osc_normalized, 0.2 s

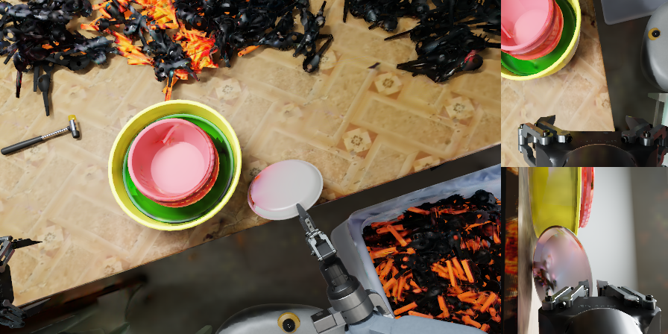R 438 -21 103, 86 47 19, -17 -8 98, 12. L 309 445 206, 24 -19 -95, -96 -17 -21, 102. Camera 328 25 865, 25 7 -96, 1 -100 -7

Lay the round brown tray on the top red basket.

[0.000, 0.007, 0.000, -0.002, 0.002, 0.001, 1.00, 0.000, 0.000, 0.000, 0.000, 0.000, 0.000, -0.99]
